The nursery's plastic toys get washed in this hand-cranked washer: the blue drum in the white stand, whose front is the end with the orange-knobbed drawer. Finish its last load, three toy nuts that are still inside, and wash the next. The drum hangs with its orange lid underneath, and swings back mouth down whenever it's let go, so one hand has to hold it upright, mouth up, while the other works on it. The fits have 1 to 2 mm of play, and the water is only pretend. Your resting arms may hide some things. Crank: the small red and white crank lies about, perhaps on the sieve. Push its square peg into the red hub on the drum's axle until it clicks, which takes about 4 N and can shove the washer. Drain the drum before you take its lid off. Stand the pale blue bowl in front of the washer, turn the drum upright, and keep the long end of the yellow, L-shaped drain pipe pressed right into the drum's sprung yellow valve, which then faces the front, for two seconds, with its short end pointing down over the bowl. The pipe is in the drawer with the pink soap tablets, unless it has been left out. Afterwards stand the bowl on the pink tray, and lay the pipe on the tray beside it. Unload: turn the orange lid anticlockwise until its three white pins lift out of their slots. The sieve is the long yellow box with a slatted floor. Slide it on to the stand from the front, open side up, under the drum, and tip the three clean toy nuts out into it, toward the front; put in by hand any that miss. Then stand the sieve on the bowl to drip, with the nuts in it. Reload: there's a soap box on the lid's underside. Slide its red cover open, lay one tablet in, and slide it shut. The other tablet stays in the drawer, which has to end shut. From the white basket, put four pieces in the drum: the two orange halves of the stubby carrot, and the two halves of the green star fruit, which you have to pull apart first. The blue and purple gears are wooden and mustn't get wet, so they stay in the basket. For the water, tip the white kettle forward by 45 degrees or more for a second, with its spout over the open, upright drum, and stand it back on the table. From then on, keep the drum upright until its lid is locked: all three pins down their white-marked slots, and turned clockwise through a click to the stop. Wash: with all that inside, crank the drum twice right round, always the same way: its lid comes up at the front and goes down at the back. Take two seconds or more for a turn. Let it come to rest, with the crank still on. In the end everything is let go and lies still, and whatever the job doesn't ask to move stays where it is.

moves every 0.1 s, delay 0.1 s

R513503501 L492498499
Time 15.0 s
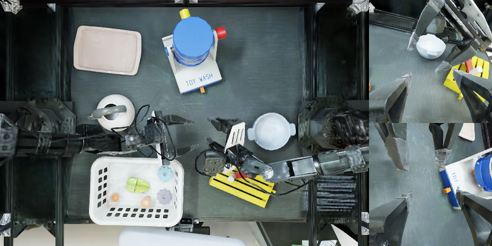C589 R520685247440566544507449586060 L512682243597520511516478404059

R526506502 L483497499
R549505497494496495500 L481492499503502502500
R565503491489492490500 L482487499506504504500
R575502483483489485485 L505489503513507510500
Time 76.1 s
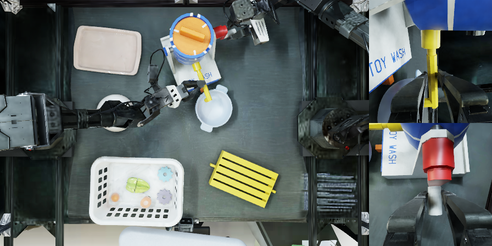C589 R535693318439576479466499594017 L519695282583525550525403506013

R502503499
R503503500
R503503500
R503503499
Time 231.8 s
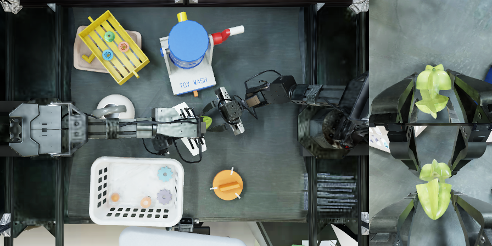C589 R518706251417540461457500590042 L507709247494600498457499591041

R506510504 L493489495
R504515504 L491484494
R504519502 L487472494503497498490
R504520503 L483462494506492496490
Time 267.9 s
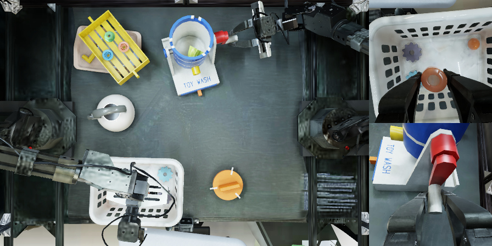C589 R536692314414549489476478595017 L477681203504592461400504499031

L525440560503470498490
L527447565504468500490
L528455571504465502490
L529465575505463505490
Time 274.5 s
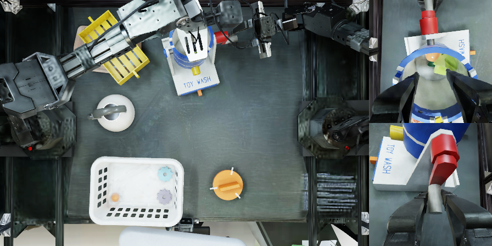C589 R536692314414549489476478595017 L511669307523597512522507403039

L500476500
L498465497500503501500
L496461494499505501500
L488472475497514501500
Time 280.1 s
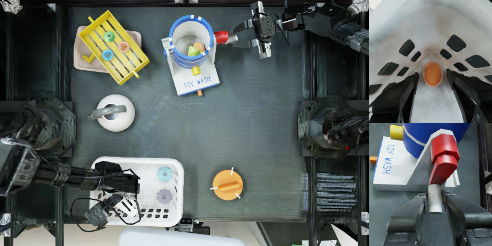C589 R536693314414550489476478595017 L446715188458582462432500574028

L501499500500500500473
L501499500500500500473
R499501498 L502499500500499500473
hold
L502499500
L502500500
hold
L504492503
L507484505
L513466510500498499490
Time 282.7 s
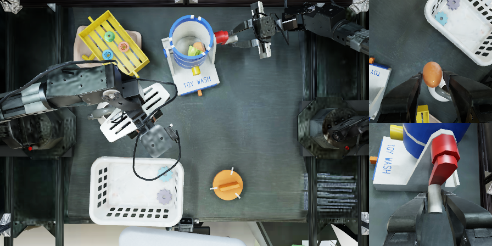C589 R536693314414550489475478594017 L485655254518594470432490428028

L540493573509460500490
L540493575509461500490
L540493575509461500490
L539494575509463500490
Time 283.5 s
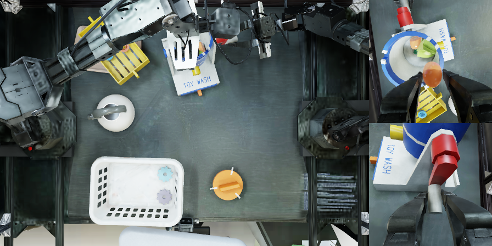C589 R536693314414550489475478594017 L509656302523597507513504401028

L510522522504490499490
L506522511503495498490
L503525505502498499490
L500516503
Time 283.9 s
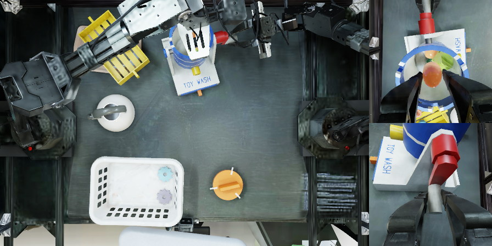C589 R536693314414550489475478594017 L512667307521597510521505402028

L499508502502500498490
L499496503503499497490
L499489502503499497490
L499486502503500496490
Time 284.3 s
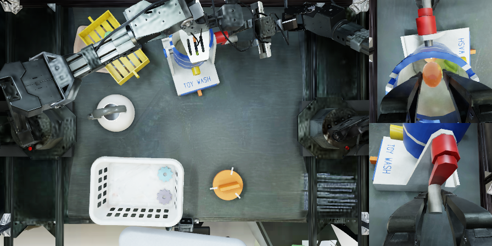C589 R536693314414550489475478594017 L512673307520597510521506402028

L499485501502500497490
L499485502502500497490
L499485502502500497490
L501486501502500497490
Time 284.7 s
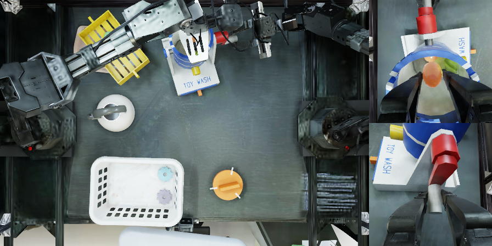C589 R536693314414550489475478594017 L511671307521597510521506402028

L501492502
L500495502
L500497501
L500498501
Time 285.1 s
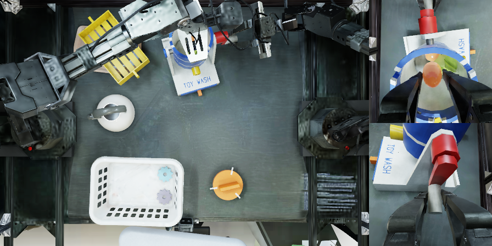C589 R536693314414550489475478594017 L511669307523597511521507403028

hold
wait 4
L500500500500500500514
L500500501500500500509
L500500500500500500507
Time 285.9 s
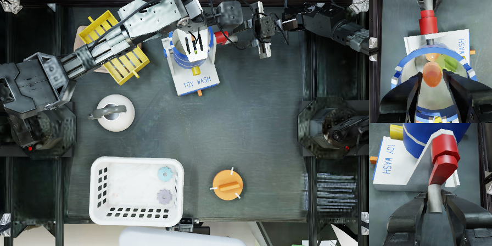C589 R536693314414550489475478594017 L511669307523597512521507403036

L500502500
hold
hold
hold
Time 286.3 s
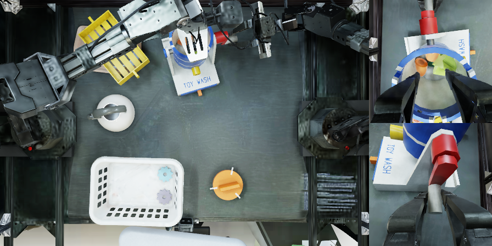C589 R536693314414550489475478594017 L511669307523597512521507403036

hold
L500488499
L500475499
L498465498
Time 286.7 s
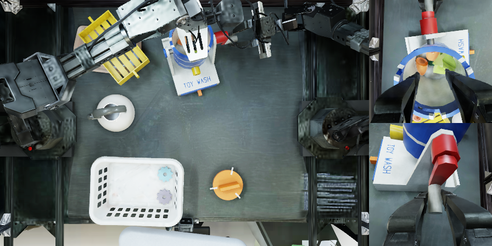C589 R536693314414550489475478594017 L511663307524596512521507403036

L495465497499500500500
L480480487499500499500
L467493478499500498500
L450505466499501495500
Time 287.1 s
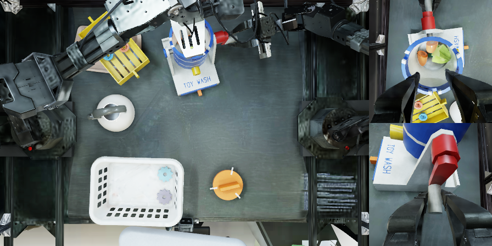C589 R536693314414550489475478594017 L505654304525596512522507403036

L439514458499501494500
L433522454499501493506
L432527451498501494506
L432530452498501494506
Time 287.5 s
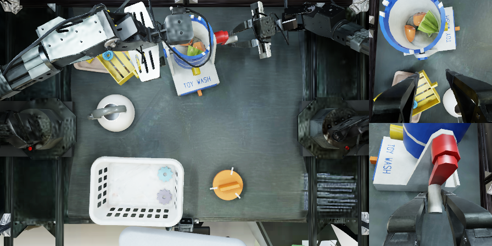C589 R536693314414550489475478594017 L483656290535593513522505403041

L432532452498501494500
L431533452498501495505
L432533453497501495500
L434533455497501496500
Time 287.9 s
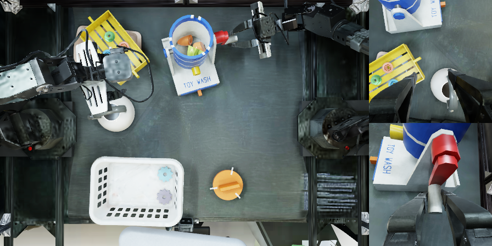C589 R536693314414550489475478594017 L458662273545588513521503402046

L436534456497501497500
L452539464
L467543472498502502500
L487540486499501503500
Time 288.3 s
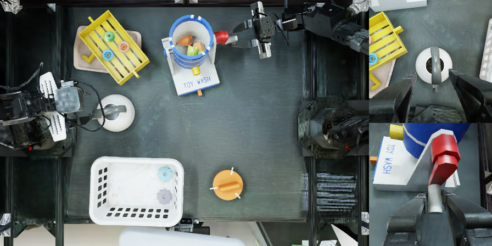C589 R536693314414550489475478594017 L441670260552584511521500402047

L501537494499501504500
L504528499499500505500
L501521499499501506500
L499517498498501506500
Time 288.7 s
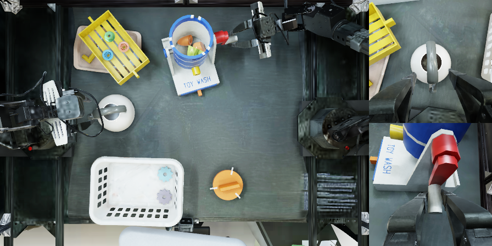C589 R536693314414550489475478594017 L441675259554584512521500402047

L499516498498501506500
L499516498498501506500
L499515500499500506500
L499511500499500504500
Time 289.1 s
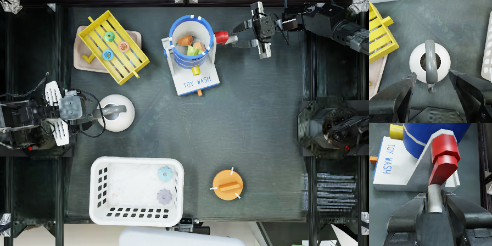C589 R536693314414550489475478594017 L441678259551585510520500402047

L499507500
L499504500
hold
hold
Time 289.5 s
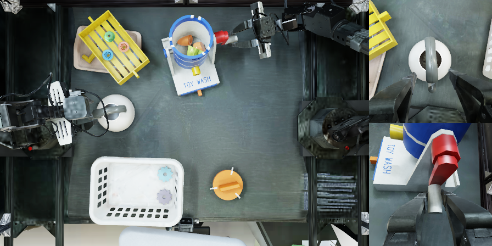C589 R536693314414550489475478594017 L441679259550586510520500402047

hold
L507512501
L513523502
L517530502
L517530502
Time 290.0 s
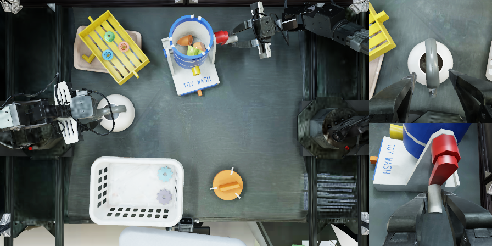C589 R536693314414550489475478594017 L444686260549586510521500402047

L513522501
L509513500
L504505499
L502501498
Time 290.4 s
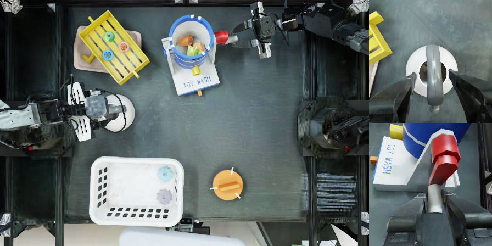C589 R536693314414550489475478594017 L447692261549586510521500402047

L501498498
L500498498
L500498498
L500498498
L500498499500500500460
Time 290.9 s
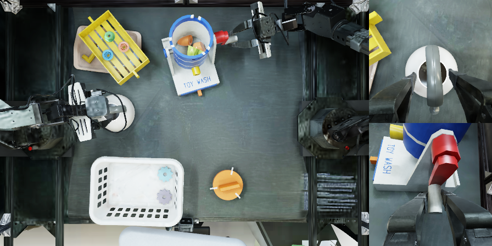C589 R536693314414550489475478594017 L447692260549587510521500402047

L500497499500500499460
L500498499500500500467
L501498500500500500482
L501499500500500500482
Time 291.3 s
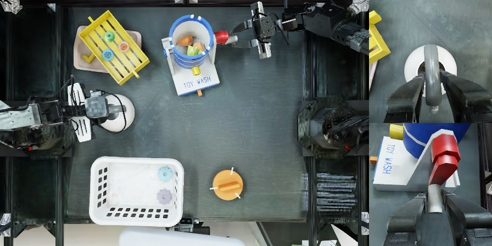C589 R536693314414550489475478594017 L447692260549587510521499402019

L502498501500500499482
L502498501
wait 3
L500490500
L501480500
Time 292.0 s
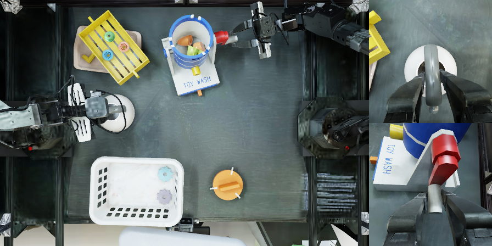C589 R536693314414550489475478594017 L447691260549587510520499402019

L506467500
L512458499500498499490
L523450497500497498490
L532444494501496498490
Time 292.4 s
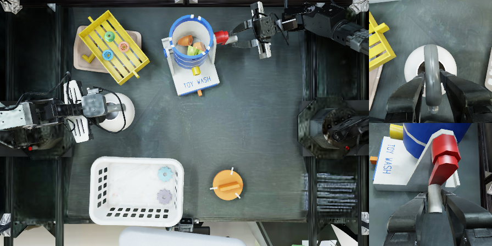C589 R536693314414550489475478594017 L451678260550586511523499403019

L541439493501495498490
L545434493502494497490
L547431495503491496490
L548431497503489495490
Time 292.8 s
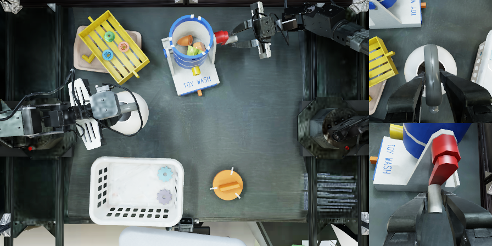C589 R536693314414550489475478594017 L466657258551585516531499405019

L551434504503488494490
L554436513504486493490
L556445526504483493490
L558452535505482492490
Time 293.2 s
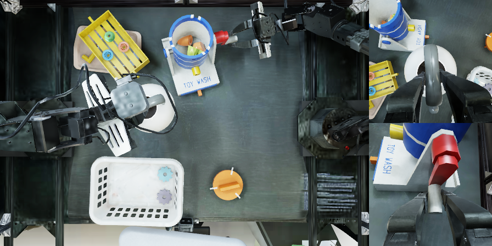C589 R536693314414550489475478594017 L486636261553580527546500411019

L556461548506480492490
L554467557507478491490
L545475568508476491490
L538482574509475491490
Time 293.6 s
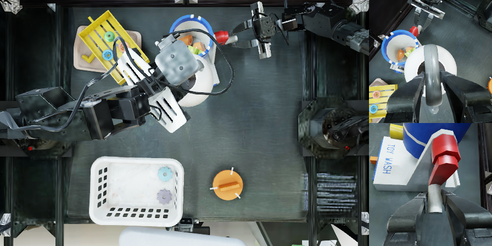C589 R536693314414550489475478594017 L507627279550573546566501425019

L524491576509475491490
L514496576509477492490
L505496566509481493490
L501497557508484494490
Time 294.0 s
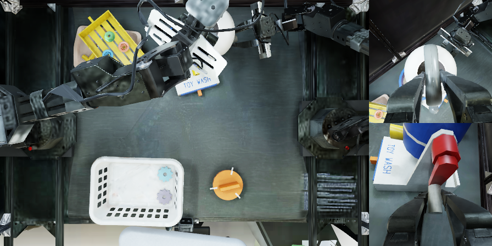C589 R536693314414550489475478594017 L515629305540565564584502446019

L498495543506488495490
L498492532505492496490
L495488515508495494490
L492486503511497492490
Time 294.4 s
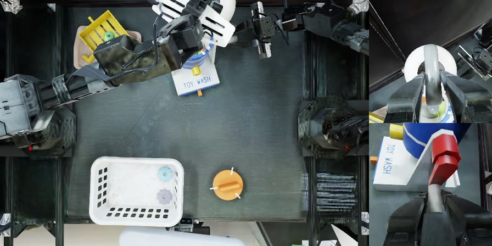C589 R536693314414550489475478594017 L515632317534560572590502456019

L489486491517499490490
L486481483522501488490
L486484479524502488490
L485486479525502488490
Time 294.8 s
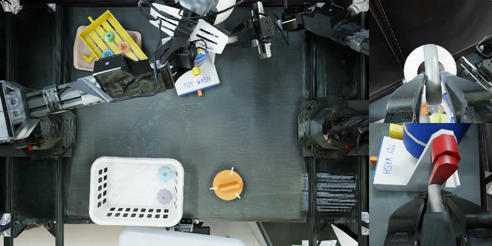C589 R536693314414550489475478594017 L514633313538540583591500458019

L484489482525501488490
L484490481524501488490
L487491485520501492490
L488491488516501494490
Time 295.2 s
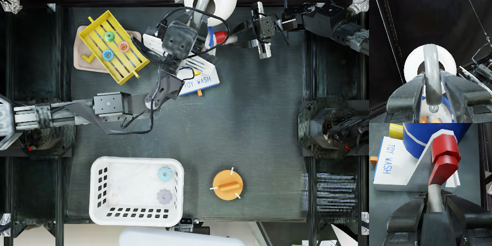C589 R536693313414550489475478594017 L511635308543514589590500457019

L490488494510500496490
L491486497505500497490
L492486499503500497490
L492485499502499497490
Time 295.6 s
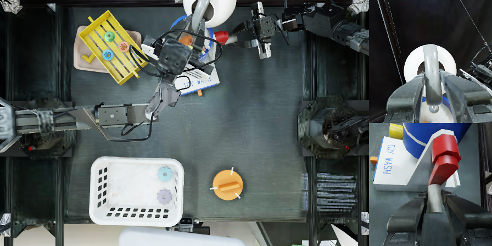C589 R536693313414550489475478594017 L510635306543507590590502456019

L492485499502499497490
L493485498502500497490
L494488499
L497493499
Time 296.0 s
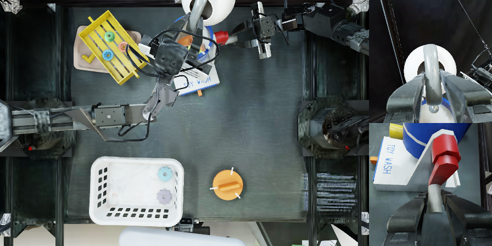C589 R536693313414550489475478594017 L509632306543505590590500457019

L499498499
hold
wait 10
L501497503496500503490
L503494506492501506490
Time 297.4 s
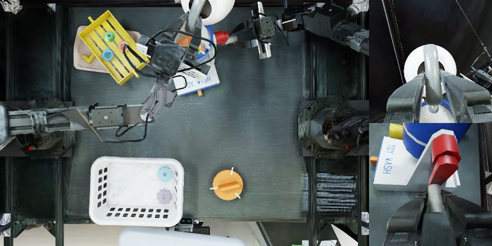C589 R536693313414550489475478594017 L508632306543506590590502456019

L505489510487501507490
L505484514484500506490
L507486519480500508490
L510489520477500509490
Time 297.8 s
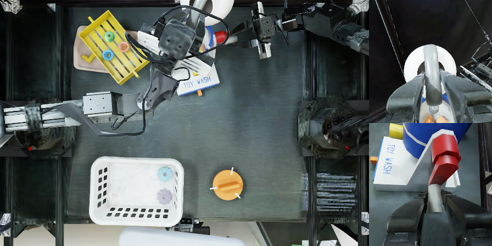C589 R536693313414550489475478594017 L510628309543526587589504455019

L512496521475499510490
L513500520474499510490
L511503515479500507490
L509503510485500504490
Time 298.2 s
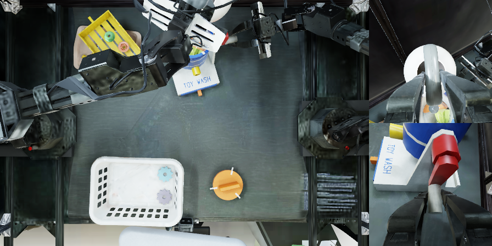C589 R536693313414550489475478594017 L512626316536554576589504455019

L507502496491502502490
L505500484495504501490
L503496464496508501490
L502491447496512502490
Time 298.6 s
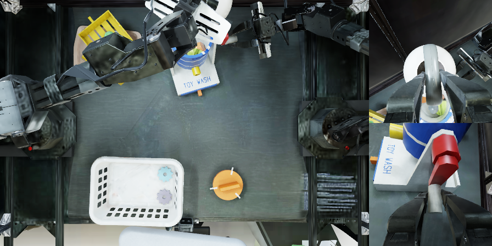C589 R536693313414550489475478594017 L513628312536562570588502453019

L497489429495516503490
L492491422494518503490
L480500422493520504490
L470508426493520505490
